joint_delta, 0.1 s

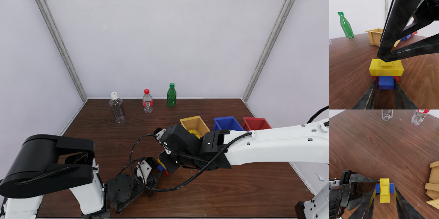R joints 67 102 68 -18 14 19, 215 5 100, 46 45 -76, 69 -72 -1, 40. L joints -72 124 27 83 -25 -6, 198 27 32, 68 -71 -21, -72 -69 0, 33. Camera -80 6 575, 77 0 -63, 0 -100 0

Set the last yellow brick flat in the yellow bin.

R500517474540498502501 L500500500500501500467
